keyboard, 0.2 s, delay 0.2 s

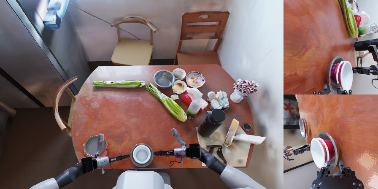R 74 1170 221, -80 60 7, 60 80 2, 26. L -122 1169 206, 76 58 29, 60 -80 1, 27. Camera 1241, -2 87 49, 100 2 0

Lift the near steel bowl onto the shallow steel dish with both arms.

-
